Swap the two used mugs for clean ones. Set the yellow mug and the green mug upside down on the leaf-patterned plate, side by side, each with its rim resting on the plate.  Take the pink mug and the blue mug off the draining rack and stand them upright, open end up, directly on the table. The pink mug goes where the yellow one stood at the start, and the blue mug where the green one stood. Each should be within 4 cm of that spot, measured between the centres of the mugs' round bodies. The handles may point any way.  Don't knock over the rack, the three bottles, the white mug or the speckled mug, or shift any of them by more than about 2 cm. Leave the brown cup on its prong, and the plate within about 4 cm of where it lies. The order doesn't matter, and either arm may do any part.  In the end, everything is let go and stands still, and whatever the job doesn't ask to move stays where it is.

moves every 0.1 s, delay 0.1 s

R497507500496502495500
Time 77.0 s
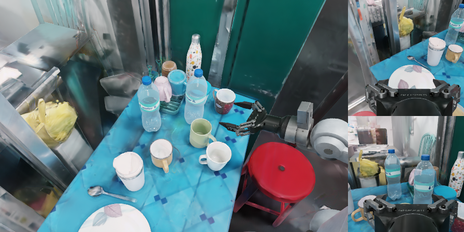C551 R543638364422530555559502581102e674610269 L468634246461560570588501548102e570584140

R493513499492505491500
R486511498489507489500
R484513496486508487500e476525540
R482512496486508486500e501508620
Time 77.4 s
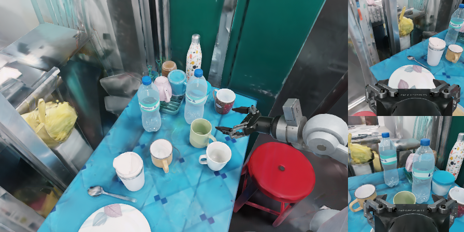C551 R542646364434550556566504575102e667615275 L468634246461560570588501548102e570584140

R482515495487506483500
R488525497486507480500e472492638
R491532499485507478500e453496608
R494533505487507479500e449498576
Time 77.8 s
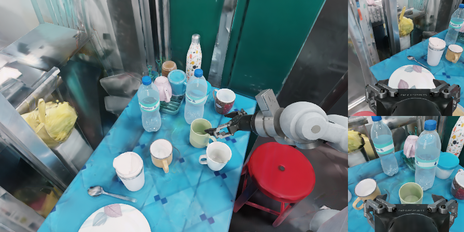C551 R536650362446567551574508567102e664618308 L468634246461560570588501548102e570584140

R492528511490506483500e452501548
R492513511497502493500
R496503505
hold
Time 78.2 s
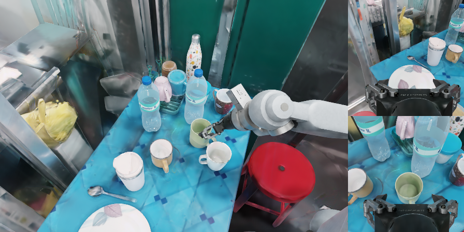C551 R533661364466583544579500561102e647618329 L468634246461560570588501548102e570584140

hold
hold
R496511504
R492521510
R492527513e495491519 Le493489492
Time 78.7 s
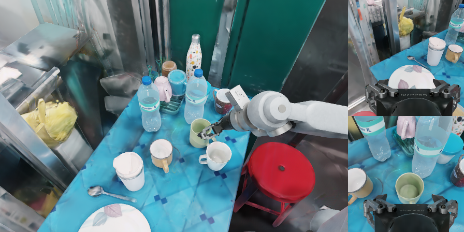C551 R532663365466583544579500561102e647617330 L468634246461560570588501548102e570584139

R491528514e494488524 Le491485489
R493525514 L502501500
R494522512
R494517509e493491516
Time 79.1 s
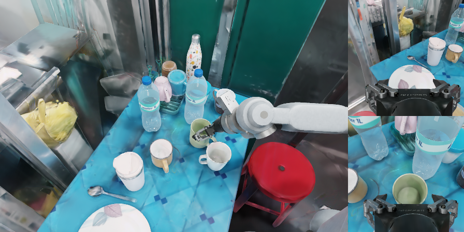C551 R529672370466583544579500561102e645615336 L468634246461560570588501548102e568581137

R495514507e494488520 Le489484489
R498507506500500499460 Le489484489
R500503501500500500460
R500500500500500500460
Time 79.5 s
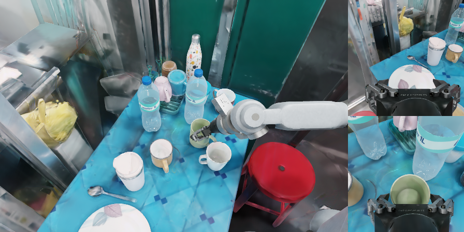C551 R527678373466584543579500561087e643612341 L468634246462560570588501548102e567578135

R500500500500500500460
R500500499500500500460
R500500499500500500460
R501488502 L503500508503500496500
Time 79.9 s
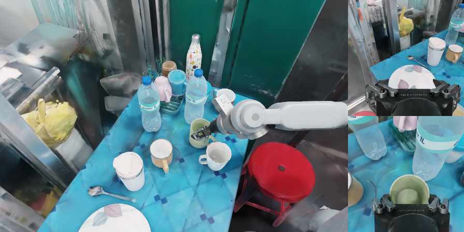C551 R527678373466583543579500561080e643612341 L468634246461560570588501548102e566578135

R502477504 L506500517507501492500
R500460508500501502490e503481521 L507500523510501489500
R500450510499501503490e503475527 L508501525510500487500e475505496
R495451506492500508490 L510500529512501485500e469502494
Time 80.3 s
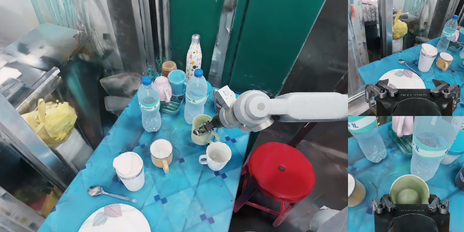C551 R528669373467585542580502560080e645608345 L471633254469556577587484546102e562582136

R490457498484501514490 L511502530512501484500
R488464495482503516490e521475514 L509502531513501484500
R487470491481503515490e519476512 L510501533513501484500e471510502
R485475487481502514490 L510502532513501484500e467505500
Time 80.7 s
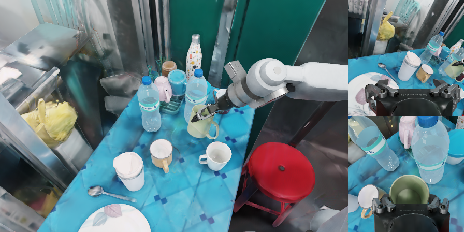C551 R525654370452585521578530555080e651599351 L477632268483545588581456538102e552587137

R482476485481503515490 L511503531512501484500
R481480481481503515490 L510503531513501484500
R479483478480503515490e509497497 L510501532513501484500e475515510
R478484476480503515490e507499497 L509502532513500483500e473513510
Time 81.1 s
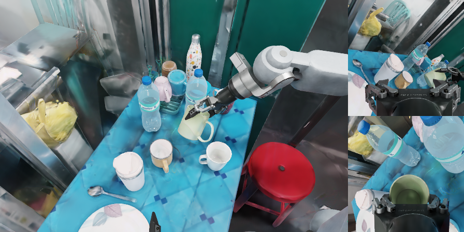C551 R517645361435576499569560539080e656597351 L482631282494529596568432525102e542593140

R479485476480503515490 L510503532512501484500
R478485474479502515490 L510503532513501484500
R476485474479503515490 L509502533513501484500
R477484475480503515490 L509503531512501484500e488523523
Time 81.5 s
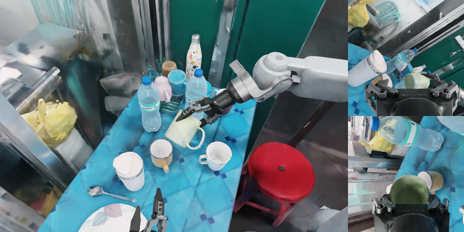C551 R507639350420557481555582516080e657599348 L487630296500510600550414508102e535602147

R478484474479502515490e496515488 L509503530512501484500e488521522
R481484478481502514490e495512490 L509504527510501486500
R483487481483502512490 L507504526509500487500
R486488483485501510490 L506503522508500489500
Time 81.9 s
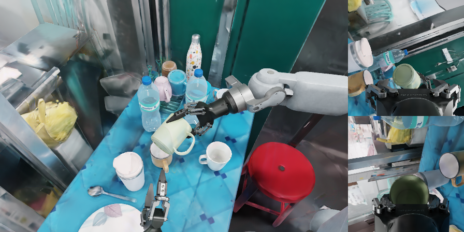C551 R499632340410532471536593489080e655605342 L491629308502492600531405492102e533611156

R488488486487501509490 L506503519508501490500e495513518
R494492493493501506490 L502503510504500495500e492505509
R498496498497501502490 L499505503
R499497501 L498503499
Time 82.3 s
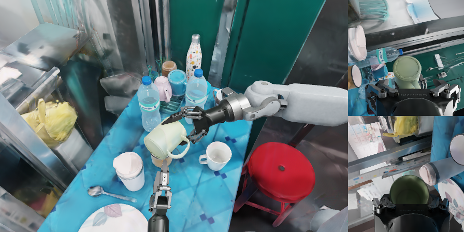C551 R495629335407519468527593476080e653609338 L494629315501483599521404483102e533616163

R499496501 L499502499
R499496501 L499502499
R499496501 L499502500
R499497500 L499502500
R499497500
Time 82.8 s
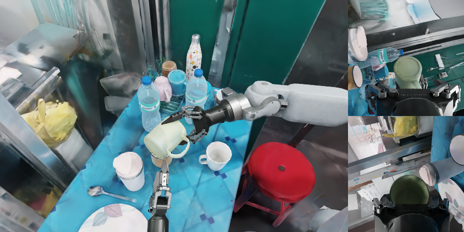C551 R495629335407519469527593475080e653609338 L493629314501484599521404484102e533616163

R500498500
hold
hold
hold
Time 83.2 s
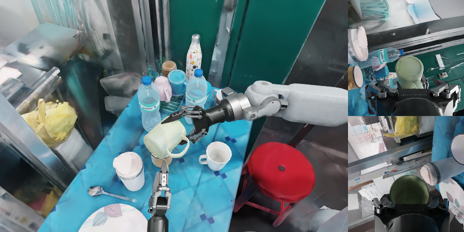C551 R495629335407519469527593475080e653610338 L493629314501484599521404484102e533616163

hold
L498498511
L497496522499499500500
L498493529
L501492531
Re500494508 L500493528
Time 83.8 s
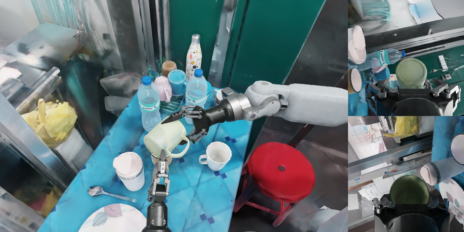C551 R495629335407519469527593475080e654609338 L492629323500485599521403485102e532619169

Re501493509 L500496523e491507515
L500497518e491504511
L501497515
L500498508500500499460
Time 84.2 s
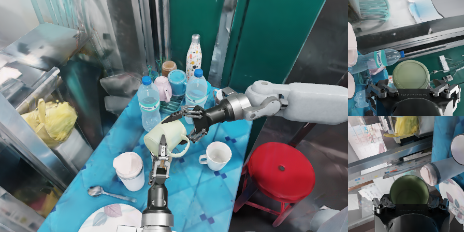C551 R495629335407519469527593475080e654608340 L492627332500485599521403485102e529622175

L501499503501500499460
L501499501501500500460
L501499501500500500460
L501498501500500500460
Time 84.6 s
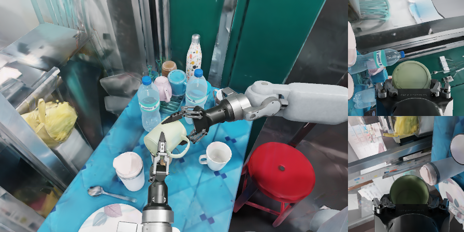C551 R495629335407519469527593475080e654608340 L492627333500485599521403485077e529623177

L501499500500500500460
R499500500500500500523 L500499500
R499500500500500500523
R500500500500500500519
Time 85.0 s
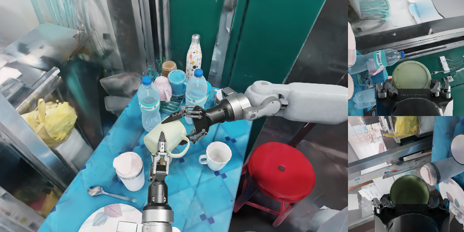C551 R495629335407519469527593475081e654608340 L492627333500485599521403485077e529623177

R501503500501500500507 L501498500
R501503500 L501498500
R501503500
R501502500
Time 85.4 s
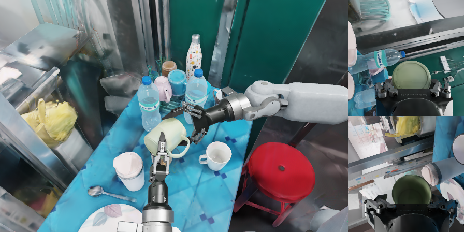C551 R495628335407518469526593475101e654607340 L492627333500485599521403486077e529623177

hold
R517498506 L494500497499499501490
R533494512 L488501495
R536496514507499497500 L485502491493498504490
R531500510514498494500 L485502490488497506490e488489482
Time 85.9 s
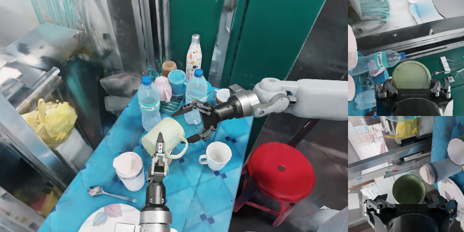C551 R503628338407519469527593477101e660602341 L490628332499488599522403488077e528622175

R518504505520498492500e516471515 L485497485486496509490e487485477
R509509501523498491500e506479514 L483496482485496511490
R503511496523497491500 L479498477483495512490
R500513496522497491500 L476499474481495512490
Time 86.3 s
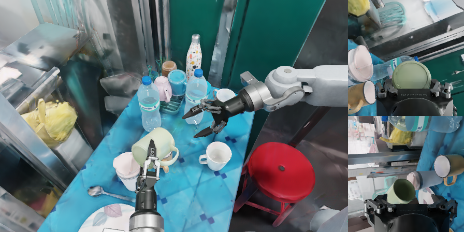C551 R510631341411539476539592505101e666593346 L483630325493510599534407512077e523616166

R497516496522497491500 L474502471481495512490
R494518495522497491500 L471504469481495512490
R492519493522497491500 L470511467480495512490
R491520493522497492500 L469513468481495512490
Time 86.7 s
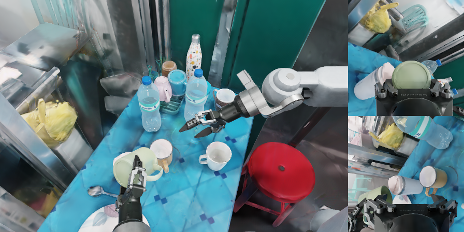C551 R510640341420559490552577536101e661595348 L471634313482537591546422541077e517608158

R490521493522497492500 L469518468480495512490e477479489
R489523493522497491500 L469522468480494513490e475480492
R488522494522497491500 L470525472480495513490
R488523495521497491500 L473529474480495512490
